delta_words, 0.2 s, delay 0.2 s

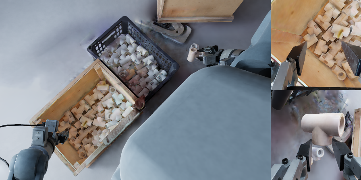R 304 987 396, -48 78 41, -19 -55 81, 33. L -319 944 39, -2 91 40, 99 6 -9, 54. Camera 1188, 0 98 21, 100 0 0

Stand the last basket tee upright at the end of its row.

R right 49 down 48 away 11 tipaway 10 ccw 5 close 33 L right 18 down 35 away 5 tipnear 8 cw 6 tipleft 2 close 1
